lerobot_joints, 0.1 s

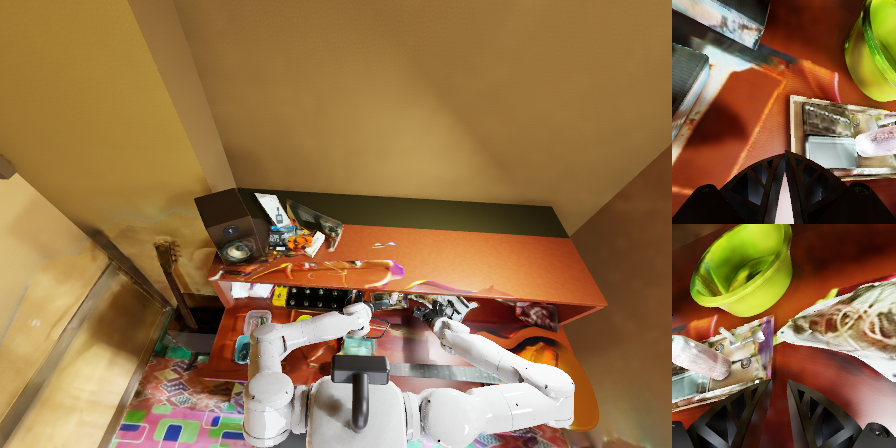R joints 8 -9 -52 -109 111 -6 -10, 430 -301 49, 70 26 -67, -1 -93 -37, 12. L joints 45 -72 -14 -98 -108 -2 68, 441 -88 46, 55 -26 -79, 12 -91 39, 9. Camera -86 56 1251, 63 1 -78, 4 -100 2
{"right_j1.pos": 7.9, "right_j2.pos": -8.5, "right_j3.pos": -52.4, "right_j4.pos": -109.5, "right_j5.pos": 111.1, "right_j6.pos": -5.5, "right_j7.pos": -9.6, "right_grip.pos": 13, "left_j1.pos": 45.1, "left_j2.pos": -72.3, "left_j3.pos": -14.0, "left_j4.pos": -98.1, "left_j5.pos": -108.4, "left_j6.pos": -2.4, "left_j7.pos": 68.3, "left_grip.pos": 10}

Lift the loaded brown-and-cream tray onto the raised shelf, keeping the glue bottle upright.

{"right_j1.pos": 7.7, "right_j2.pos": -9.5, "right_j3.pos": -52.3, "right_j4.pos": -109.2, "right_j5.pos": 111.7, "right_j6.pos": -5.7, "right_j7.pos": -9.8, "right_grip.pos": 12, "left_j1.pos": 44.9, "left_j2.pos": -73.2, "left_j3.pos": -13.4, "left_j4.pos": -97.4, "left_j5.pos": -107.5, "left_j6.pos": -2.9, "left_j7.pos": 68.9, "left_grip.pos": 10}
